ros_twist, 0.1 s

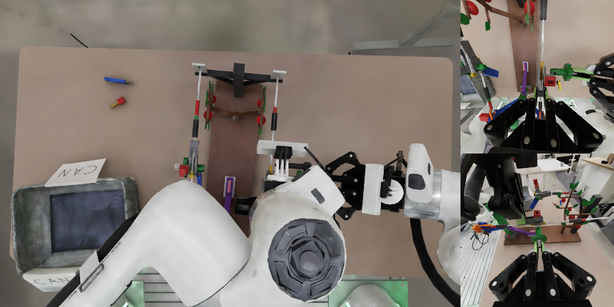R 411 -157 215, 9 86 -50, 100 -9 3, 10. L 372 -71 239, 1 -1 -100, -10 -100 1, 17. Camera 455 -8 852, 2 2 -100, -1 -100 -2

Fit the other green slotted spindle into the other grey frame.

right_twist: {linear: {x: 0.000, y: 0.000, z: 0.000}, angular: {x: 0.00, y: 0.00, z: 0.00}}
right_gripper: {position: 0.000}
left_twist: {linear: {x: -0.001, y: 0.006, z: -0.013}, angular: {x: 0.00, y: 0.00, z: 0.00}}
left_gripper: {position: 0.000}
